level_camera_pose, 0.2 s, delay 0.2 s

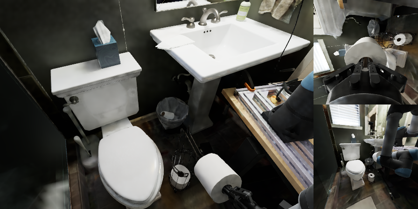R 246 602 161, -49 35 80, 11 93 -34, 12. Camera 1275, 0 72 69, 100 0 0
R562650290451535580511593466012

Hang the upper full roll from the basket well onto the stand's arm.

R562651291451534580512594467040
